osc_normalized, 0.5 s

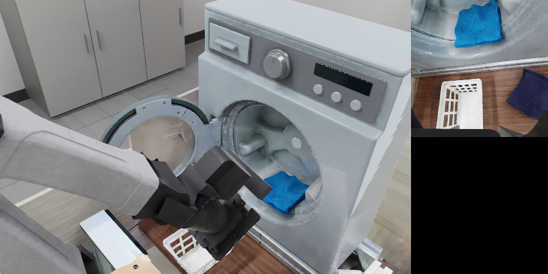R 262 -19 137, 65 12 -75, -4 -98 -19, 53. Camera -41 -324 688, 54 59 -60, 74 -67 0

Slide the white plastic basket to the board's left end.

[-0.033, -0.007, -0.078, 0.024, 0.013, 0.003, -0.33]
